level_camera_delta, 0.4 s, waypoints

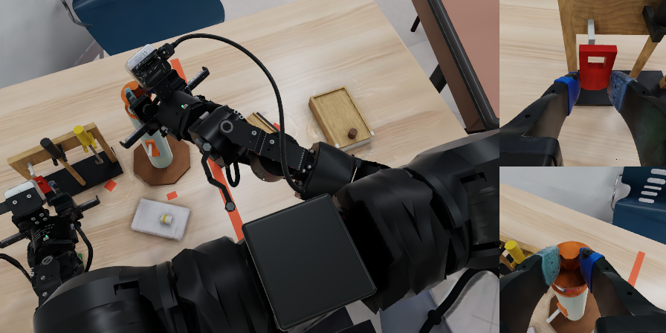R -177 543 384, -71 35 61, 65 0 76, 16. L -362 694 278, -43 34 84, 89 -1 46, 23. Camera 798, 0 91 42, 100 0 0

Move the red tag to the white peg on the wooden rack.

R496510499501500501484 L497498499500500500477
